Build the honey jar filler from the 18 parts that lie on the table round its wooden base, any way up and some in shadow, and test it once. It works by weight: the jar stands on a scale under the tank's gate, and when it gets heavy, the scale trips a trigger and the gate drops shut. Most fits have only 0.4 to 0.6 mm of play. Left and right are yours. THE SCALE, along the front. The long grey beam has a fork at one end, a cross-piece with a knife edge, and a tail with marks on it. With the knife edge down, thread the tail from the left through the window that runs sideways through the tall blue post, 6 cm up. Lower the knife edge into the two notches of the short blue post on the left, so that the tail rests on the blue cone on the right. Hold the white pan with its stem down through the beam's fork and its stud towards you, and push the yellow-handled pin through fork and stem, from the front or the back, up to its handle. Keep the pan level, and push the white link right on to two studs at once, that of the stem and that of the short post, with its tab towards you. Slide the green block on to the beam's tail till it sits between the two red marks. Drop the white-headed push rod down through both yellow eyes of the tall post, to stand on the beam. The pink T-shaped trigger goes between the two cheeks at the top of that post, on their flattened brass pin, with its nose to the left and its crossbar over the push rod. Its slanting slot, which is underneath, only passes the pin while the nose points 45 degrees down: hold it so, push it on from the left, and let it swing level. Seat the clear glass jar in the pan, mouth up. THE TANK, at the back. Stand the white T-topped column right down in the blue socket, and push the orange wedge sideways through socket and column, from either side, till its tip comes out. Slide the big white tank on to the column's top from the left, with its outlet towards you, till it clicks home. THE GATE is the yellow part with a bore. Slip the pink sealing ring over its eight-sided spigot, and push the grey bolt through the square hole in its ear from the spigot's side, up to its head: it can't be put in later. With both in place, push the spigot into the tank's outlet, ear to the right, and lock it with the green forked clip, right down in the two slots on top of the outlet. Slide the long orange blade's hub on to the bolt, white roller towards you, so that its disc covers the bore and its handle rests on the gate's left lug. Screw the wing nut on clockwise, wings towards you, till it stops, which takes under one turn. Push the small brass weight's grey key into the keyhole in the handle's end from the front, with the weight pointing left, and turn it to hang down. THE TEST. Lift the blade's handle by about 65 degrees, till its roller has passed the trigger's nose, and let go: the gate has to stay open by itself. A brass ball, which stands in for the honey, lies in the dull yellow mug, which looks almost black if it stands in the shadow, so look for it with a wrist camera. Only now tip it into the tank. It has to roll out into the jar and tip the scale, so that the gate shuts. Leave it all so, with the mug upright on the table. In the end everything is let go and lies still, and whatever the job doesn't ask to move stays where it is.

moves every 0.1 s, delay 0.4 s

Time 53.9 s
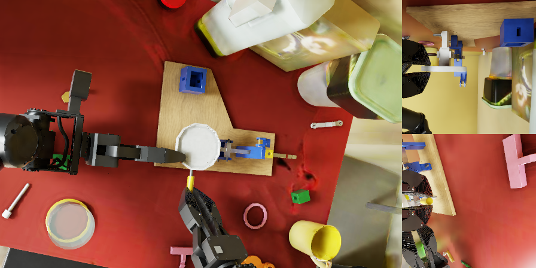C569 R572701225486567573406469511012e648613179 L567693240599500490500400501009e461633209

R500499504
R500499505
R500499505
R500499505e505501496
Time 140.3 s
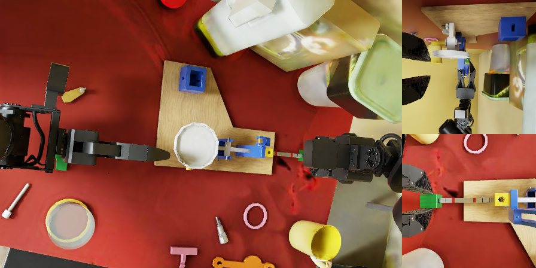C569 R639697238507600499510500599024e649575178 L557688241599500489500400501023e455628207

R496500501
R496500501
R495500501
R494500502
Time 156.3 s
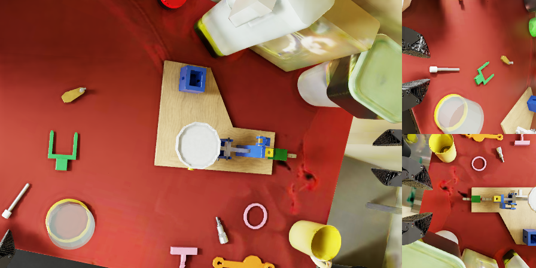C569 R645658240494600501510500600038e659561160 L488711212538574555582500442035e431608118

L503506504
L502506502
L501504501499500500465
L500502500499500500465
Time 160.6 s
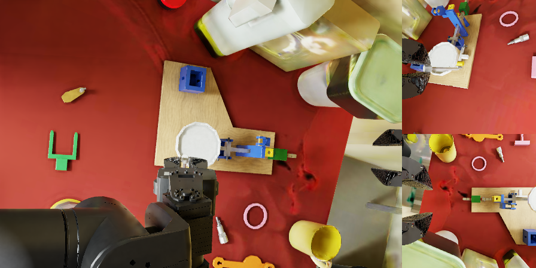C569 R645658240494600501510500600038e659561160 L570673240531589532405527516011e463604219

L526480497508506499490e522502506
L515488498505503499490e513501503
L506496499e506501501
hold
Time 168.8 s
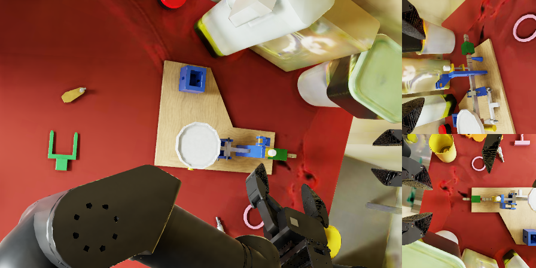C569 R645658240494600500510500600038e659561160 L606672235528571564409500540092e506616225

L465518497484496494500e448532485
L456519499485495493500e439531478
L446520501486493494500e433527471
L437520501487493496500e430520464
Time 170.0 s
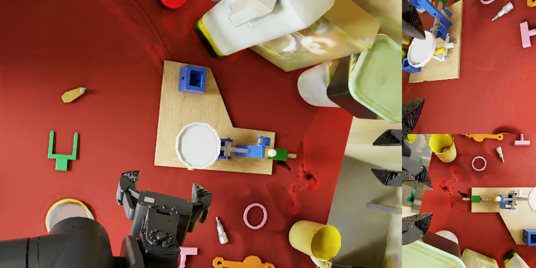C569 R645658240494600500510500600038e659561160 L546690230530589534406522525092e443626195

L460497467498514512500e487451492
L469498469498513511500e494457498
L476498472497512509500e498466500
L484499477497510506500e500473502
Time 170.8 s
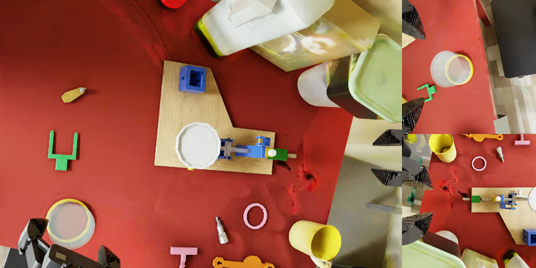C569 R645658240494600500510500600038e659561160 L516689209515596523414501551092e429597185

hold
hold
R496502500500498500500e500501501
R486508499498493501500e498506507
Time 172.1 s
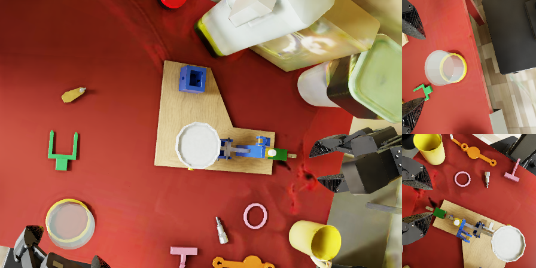C569 R613677230488596475453517587038e653581175 L515689207514597522415500553092e429594186

R451533458491470513500e478562507
R458530461493473513500e478559502
R465527465495477512500e479553497
R471523469496481511500e482546493
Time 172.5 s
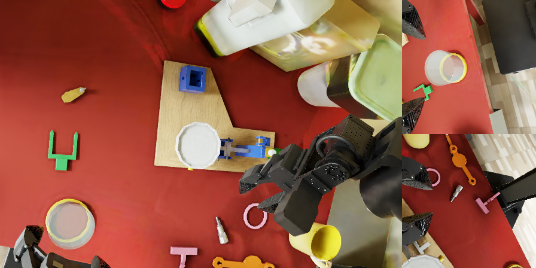C569 R590692213491589455415516550038e646603181 L515689207514597522415500553092e429594186

R477519475497486509500e484538492
R483514483498491507500e488528493
R490508490499495505500e493516495
R495503497e497507498
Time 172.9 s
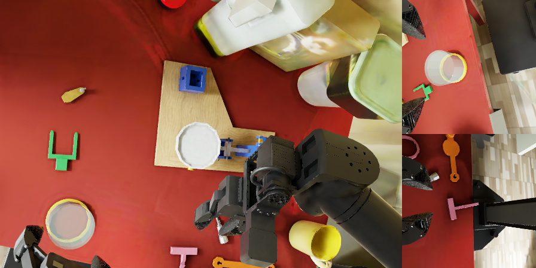C569 R578702199494585447402505518038e639622181 L515689207514597522415500553092e429594186

hold
hold
hold
hold
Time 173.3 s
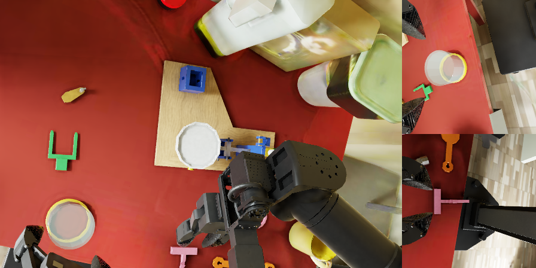C569 R575705196494583445401500512038e635629180 L515689207514597522415500553092e429594186

R500500500500500500540
R500500500500500500540
R500500500500500500532
R500500500500500500514
hold
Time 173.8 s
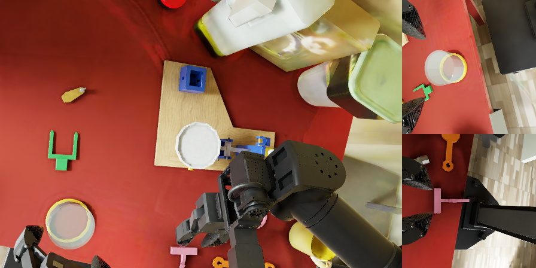C569 R575705196493583445401500512046e635629180 L515689207514597522415500553092e429594186

hold
hold
hold
R500505498
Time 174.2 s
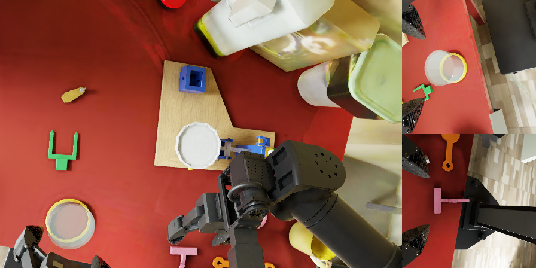C569 R575705196493583445401500512078e635629180 L515689207514597522415500553092e429594186

R499511495
R499514493
R500514492498500500500e497492506
R501515491e496490507
R506512495
R504512493
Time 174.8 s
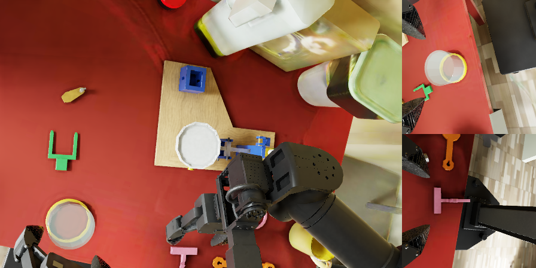C569 R574708194492583445401498512078e635629180 L515689207514597522415500553092e429594186

R501513492
R501515488
R501510491e499498502
R501507493e499496503
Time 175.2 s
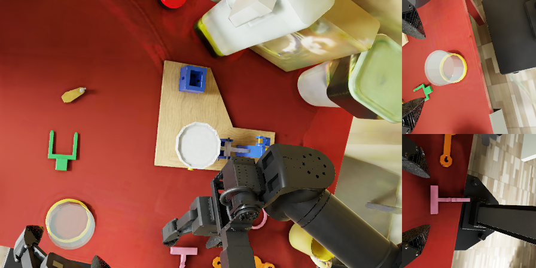C569 R574712193493583445401499512078e634629181 L515689207514597522415500553092e429594186

R503506495
R503505496499500500460
R503503497499500500460
R502503497499500499460
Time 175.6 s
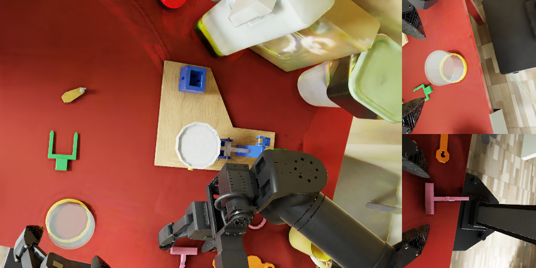C569 R573716190492583445401499512078e634630180 L515689207514597522415500553092e429594186

R502502497499500499460
R502502497499500499460
R503502497500500499460
R502502498500500499460
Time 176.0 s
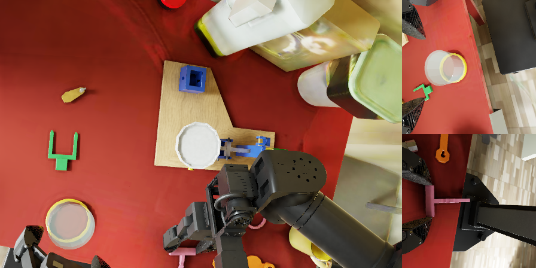C569 R573717190492583444401499512054e633629181 L515689207514597522415500553092e429594186

R502496499
R503490499
R502473500
R501459501
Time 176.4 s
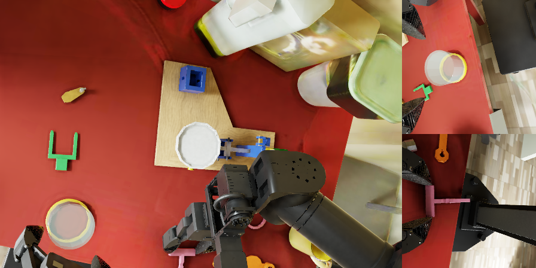C569 R573717189492583444401499512054e634629181 L515689207514597522415500553092e429594186

R500471503
R498487504e503488504
R499497502e500493503
R500498501
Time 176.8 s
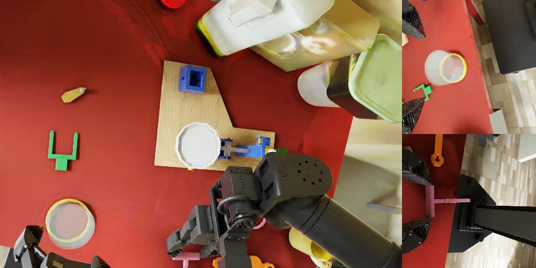C569 R574708188494582443401501513054e637626181 L515689207514597522415500553092e429594186

hold
hold
hold
hold
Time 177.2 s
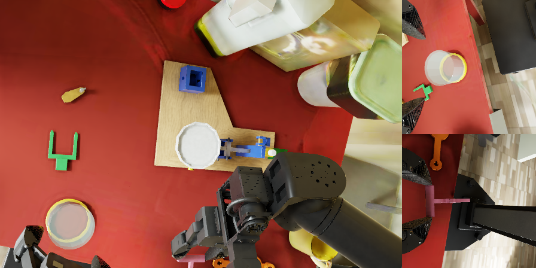C569 R574705189493582444401500513054e639622182 L515689207514597522415500553092e429594186

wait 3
R501500503500501499490e500499500
R502499511502503497490e500496502
R505496522505507493490e500490504
R508492533507511489490e500484506
R510487541508513487490e499480507
R512482547510516486490e498478508
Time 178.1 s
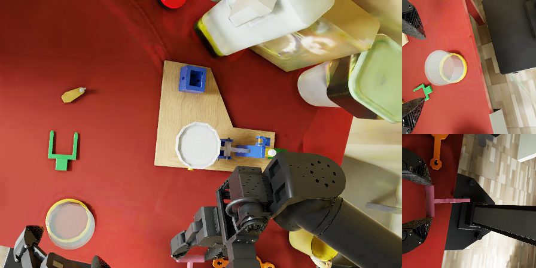C569 R574705191493583445401501514054e638620182 L515689207514597522415500553092e429594186

R513477551512518485490e498475507
R514471553512519485490e498472507
R514467551512520486490e496471507
R515463549513521488490e497471505
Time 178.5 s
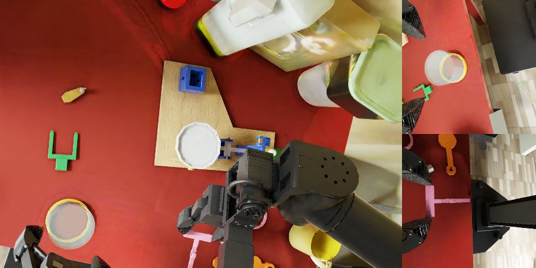C569 R579700208501590456410519538054e638612185 L515689207514597522415500553092e429594186

R515461544513520489490e498472504
R513462538512519490490e497474503
R511464531510516492490e496477502
R509468525508513494490e497481501
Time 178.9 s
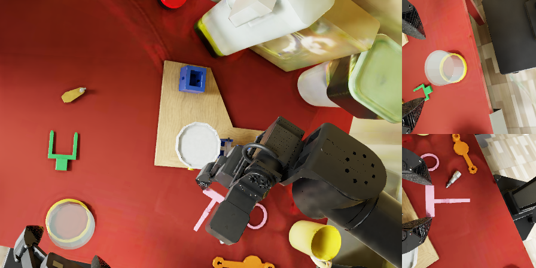C569 R585690225508595468427527563054e637603187 L515689207514597522415500553092e429594186

R506475519507511496490e498485501
R502484511505507498490e499491500
R499492505e500496500
R498496502
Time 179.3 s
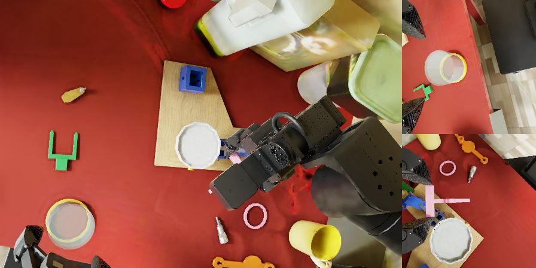C569 R591677238514597479449525582054e636595188 L515689207514597522415500553092e429594186

R499497502
R498498502
R498498502
R498498502
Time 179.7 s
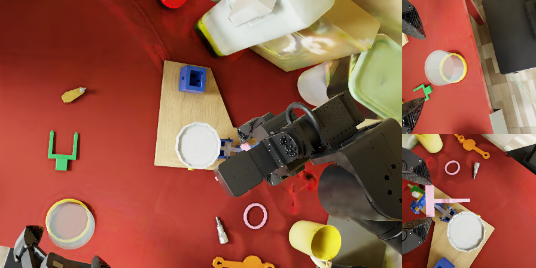C569 R592674240515597482455523586054e635592188 L515689207514597522415500553092e429594186

R499498501
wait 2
R501501501e500501500
R503502502501504498490e499502500
R505505505504510497490e498503501
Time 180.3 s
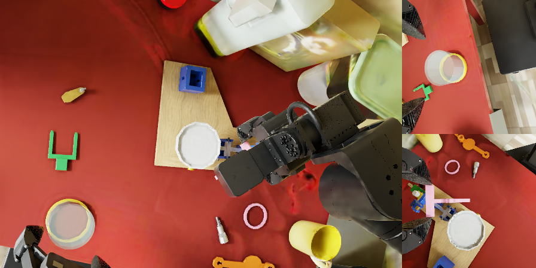C569 R591673241515597482454522586054e635592188 L515689207514597522415500553092e429594186

R505507506505514496490e497504501
R507507506506516495490e496505502
R509507506508517494490e495506502
R510507506509518494490e495506502
R510506505509517494490e494506502
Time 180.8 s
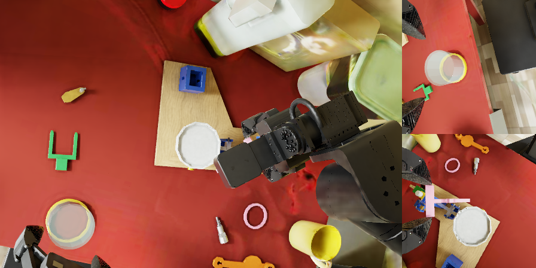C569 R594674243516598485467519592054e635593188 L515689207514597522415500553092e429594186

R510505503508516495490e495506502
R509505501507514496490e495505502
R508505500505510496490e496504501
R505504498503506497490e497503501
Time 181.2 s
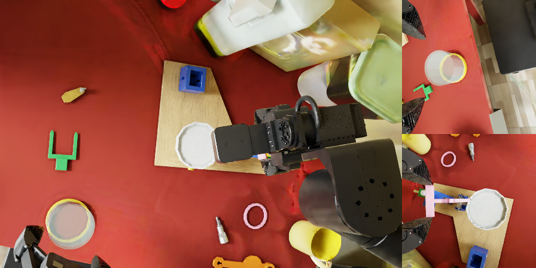C569 R598675247521598493494508600054e633594189 L515689207514597522415500553092e429594186

R503504497e499502500
R502503498
R502503498
R502503498
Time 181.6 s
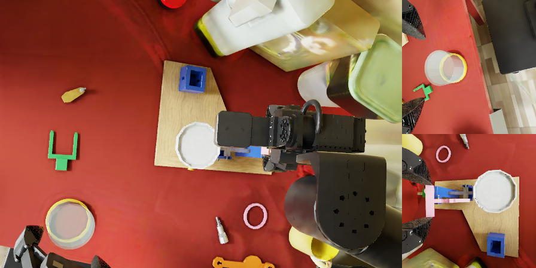C569 R600676248525597498511499599054e632595190 L515689207514597522415500553092e429594186

R502503498
R501503499
hold
hold
hold
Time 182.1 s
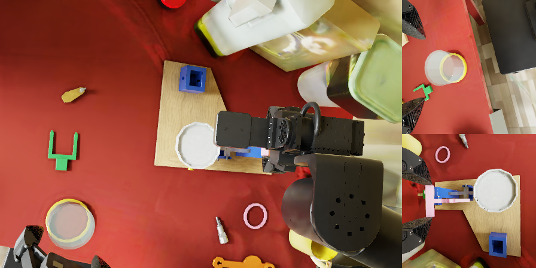C569 R601676247525597498511499599054e632596190 L515689207514597522415500553092e429594186

hold
L506501503500498497500e500504500
L524504513500493489500e499517498
L546505527500487479500e500534497
L564503540501482470500e503549496
L573498551502480464500e508560494
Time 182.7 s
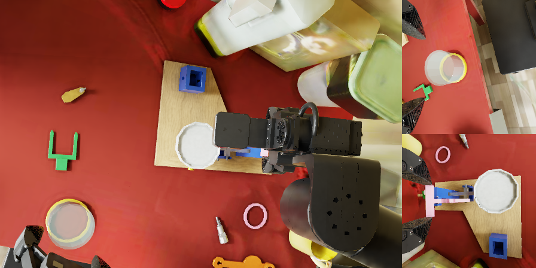C569 R601677247525597498511499599054e632596190 L516689208515596522415501553092e429597186

L575491556503480461500e514566492
L571483557506481461500e522567492
L564475551507483462500e528564492
L554472542507486466500e531556492
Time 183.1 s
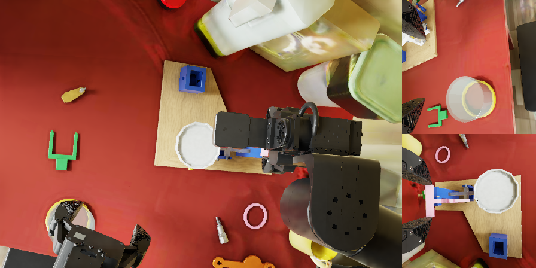C569 R601677247525597498511500599054e632596190 L544688227550579534414541531092e432615184

L542473532508489472500e531547494
L530477521507492479500e526535495
L518487510504495488500e517520497
L507495504501498495500e507508499
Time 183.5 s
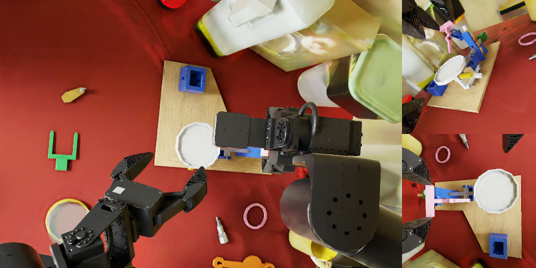C569 R601677247525597498511500599054e632596190 L569676247572541555440577522092e440637181

hold
hold
hold
hold
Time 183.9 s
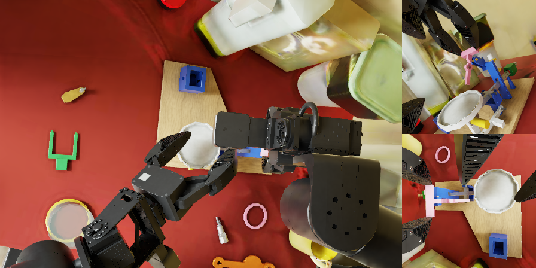C569 R601677247525597498511500599054e632596190 L575671251574527561451584523092e447646179

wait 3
R501499500
R502499500501499500490
R503498500
R503498499501500501490
R503497500
R503497501502500501490
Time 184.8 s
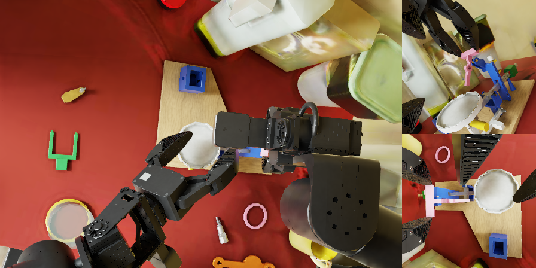C569 R601677247525597498510499599054e632596190 L575671251574527561451584522092e447646179

R503497501
R503497501502501501490e505494498
R500500500500500500490
R500500500500500500490
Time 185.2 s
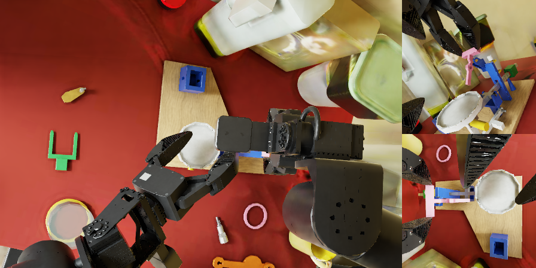C569 R602677247525597500509498600054e633596189 L575671251574527561451584522092e447646179

hold
hold
hold
R501499500
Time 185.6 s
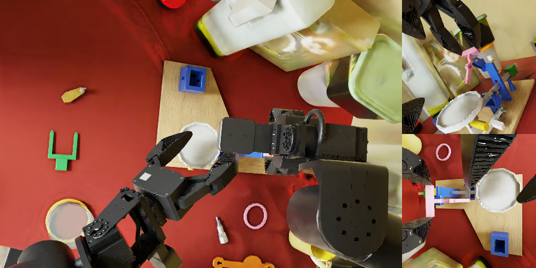C569 R602677247525597501509497599054e634595189 L575671251574527561451584522092e447646179

R502499500
R502499500
R501498500
R501498500
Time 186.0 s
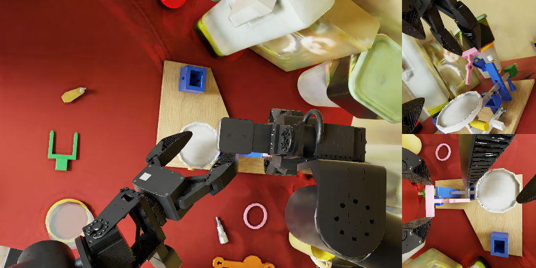C569 R602677247525597501510497599054e634595189 L575671251574527561451584522092e447646179

R502498500
R502498500
R503498500
R502499500
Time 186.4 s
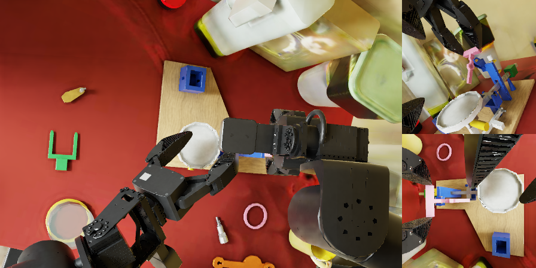C569 R603677247525597501510497599054e635595189 L575671251574527561451584522092e447646179

R500500500
hold
hold
hold
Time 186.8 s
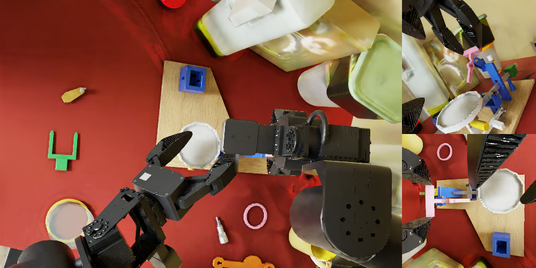C569 R603677247524597501509497600054e636595188 L575671251574527561451584522092e447646179

R501500500
R502500500
R503499500
R503499500
R504499500
R505499500
R506499500
R506499500
R500500500
R500500500
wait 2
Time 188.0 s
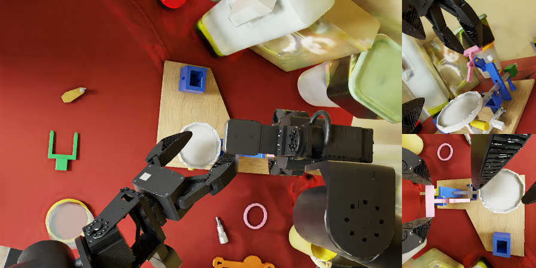C569 R604676247524597501509497600054e636595188 L575671251574527561451584522092e447646179

hold
R499500500
R498500500
R497500500
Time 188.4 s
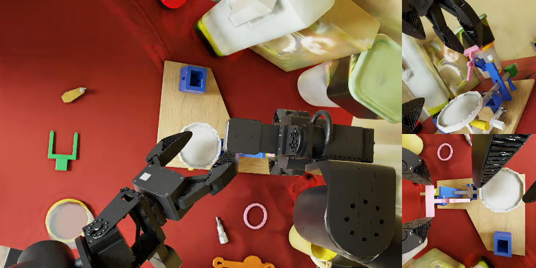C569 R604676247524597501510497599054e636595188 L575671251574527561451584522092e447646179

R497500500
R498499500
R499498500501499500490
hold
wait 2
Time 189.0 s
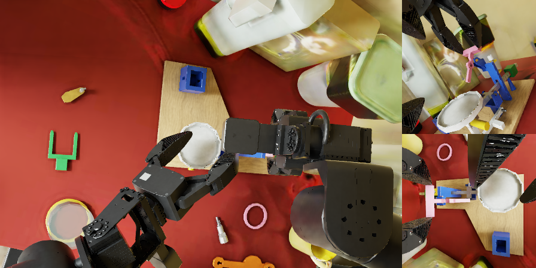C569 R603676247524597501510497599054e635595188 L575671251574527561451584522092e447646179

hold
hold
R500498501499500499490
R501498501
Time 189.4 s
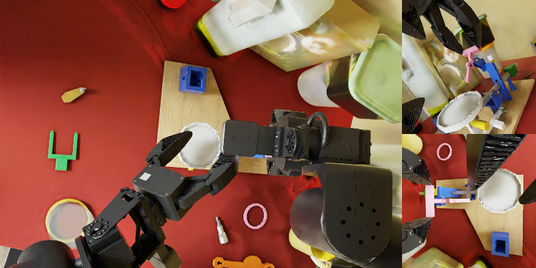C569 R603676247524597501509496600054e635594188 L575671251574527561451584522092e447646179

hold
R502502500
R503502500
R503501499
R503501499
R503501499
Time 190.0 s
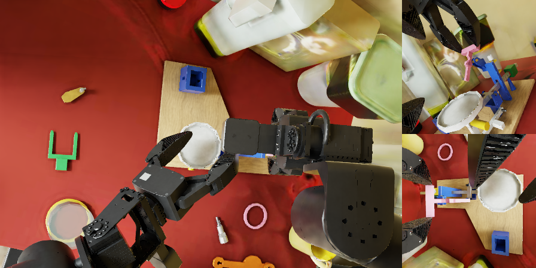C569 R603675247525597501509496600054e635594188 L575671251574527561451584522092e447646179

R503502499
R503502499
R503502499
R503501499
R503500500
R502500500
R502500500
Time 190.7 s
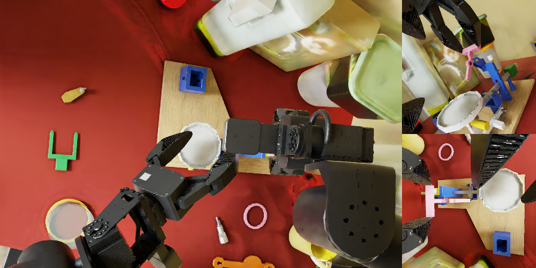C569 R604676247525597501509497600054e635594188 L575671251574527561451584522092e447646179

R502501500
R502501500
R503500500
R504500500
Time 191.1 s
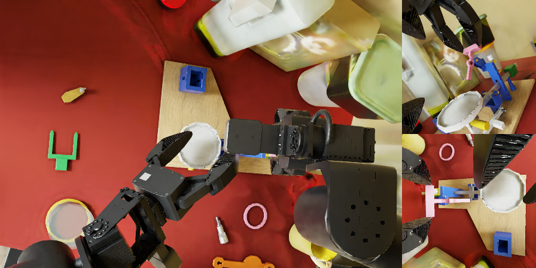C569 R605676247525597501509497600054e636594188 L575671251574527561451584522092e447646179

R504500500
R500500500
hold
hold
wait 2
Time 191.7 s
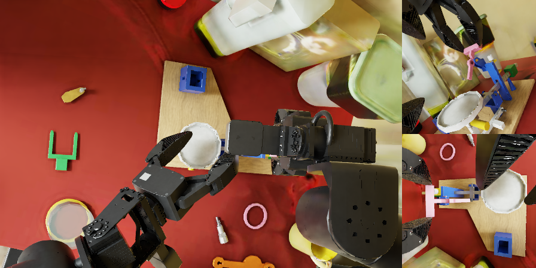C569 R605676247525597501508497600054e636594188 L575671251574527561451584522092e447646179

R501500500
R502500500
R503500500
R503500500
R504501500
R505501500
R500500500
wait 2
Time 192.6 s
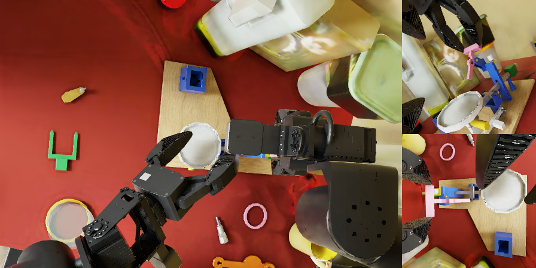C569 R605676247525597501508497600054e636594188 L575671251574527561451584522092e447646179

hold
hold
R499500500
R498500500
